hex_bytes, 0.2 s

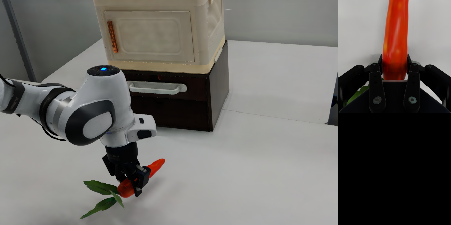R -181 692 712, 0 100 0, 82 0 -58, 43. Camera 751, -7 55 83, 99 12 0

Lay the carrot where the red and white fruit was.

7D678A7FE7FD7FD61FF70
